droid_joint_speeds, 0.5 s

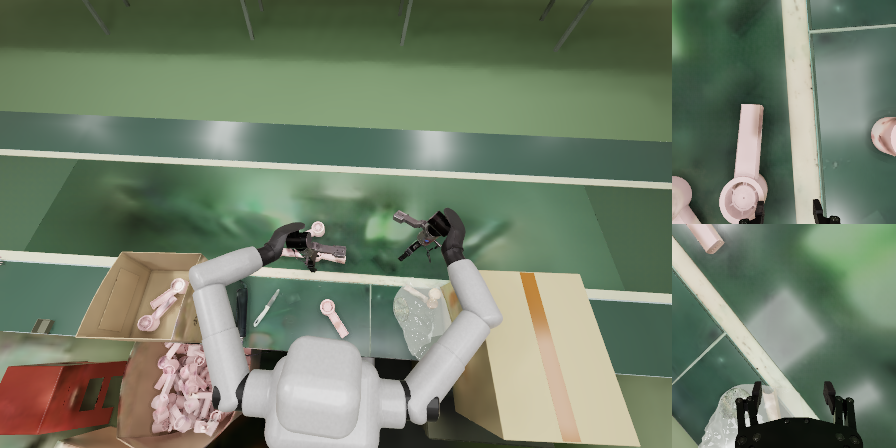R joints 90 43 -105 -55 38 48 73, 505 -305 136, -7 28 -96, 73 -64 -24, 71. L joints -98 26 122 -80 -48 34 -47, 460 80 93, 0 -18 -98, -100 7 -1, 56. Camera 72 -28 1256, 44 2 -90, 5 -100 0

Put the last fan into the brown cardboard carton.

[0.00, 0.00, 0.00, 0.00, 0.00, 0.00, 0.00, 0.00, -0.10, -0.12, 0.05, -0.37, 0.20, -0.03, -0.09, 0.20]
